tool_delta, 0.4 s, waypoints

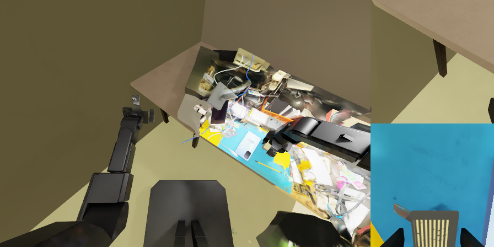R 431 585 206, 0 100 0, -71 0 70, 47. L -233 518 383, -7 55 83, 99 13 0, 99. Base. Camera 597, 0 86 50, 100 0 0

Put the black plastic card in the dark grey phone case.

R501500504500501500491 B500500500
